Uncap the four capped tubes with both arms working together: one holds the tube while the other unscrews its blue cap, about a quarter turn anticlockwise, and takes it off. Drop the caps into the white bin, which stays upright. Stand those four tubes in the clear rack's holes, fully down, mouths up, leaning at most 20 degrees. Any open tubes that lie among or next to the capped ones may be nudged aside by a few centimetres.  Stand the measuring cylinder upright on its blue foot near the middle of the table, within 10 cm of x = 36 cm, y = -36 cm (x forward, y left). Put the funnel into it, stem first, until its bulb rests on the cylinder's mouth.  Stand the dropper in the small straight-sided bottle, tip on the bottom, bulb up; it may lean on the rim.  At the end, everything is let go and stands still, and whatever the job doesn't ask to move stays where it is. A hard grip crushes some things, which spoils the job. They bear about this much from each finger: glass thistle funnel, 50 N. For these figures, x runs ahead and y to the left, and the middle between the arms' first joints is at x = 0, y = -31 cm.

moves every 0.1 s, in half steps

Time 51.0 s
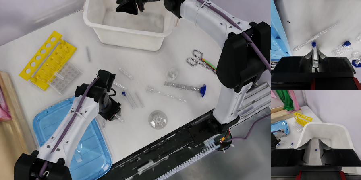C577 R482636357402518502503503600027 L479689265507600493566500575013

L496506495499502502486
L492504489497502505491
L492504489497502505491
L492504489497502505491
L491476491503504506491
L490446492510508508491
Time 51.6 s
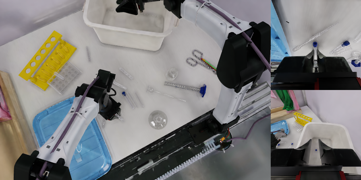C577 R482636357402518502503503600027 L479689265507600494566500575010

L489444494511508509491
L489422499522514510491
L494406506534520509491
L493406512544526511491
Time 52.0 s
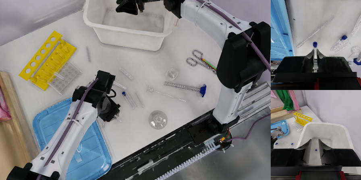C577 R482636357402518502503503600027 L478685265504600499569498572010

L494414519551530512491
R497484485 L492432527554530514491
R494468469501502503500 L491444536557530513491
R491454447500504504500 L494450545559530512491
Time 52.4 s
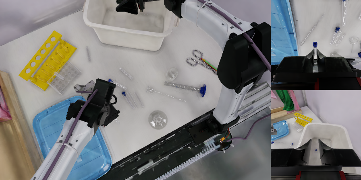C577 R482633356402518503503502600027 L477677264499598519580489559010

R490450431500508504500 L494446552562530511491
R481466414499508506500 L499442556562530511491
R476486411499508506500 L499440559563528510491
R480508432496510503500 L502444554555524508491
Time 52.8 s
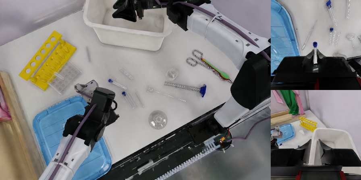C577 R480625342401514504504501600027 L475676266499592538588483545010

R483514436496512503500 L502444554553522507491
R485514437498514504500 L504442555555524508491
R487514440498512504500 L504442550552520506491
R489510432499512506500 L506438551553522507491
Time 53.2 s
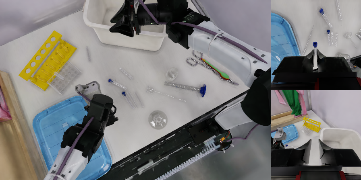C577 R478626331401513506506502600027 L474675268500585552593480532010

R494510433501512507500 L506432556556522506491
R498520442499512506500 L508434552553520504491
R500524438499512506500 L508432552554522505491
R501524436501514507500 L507428554557522504491
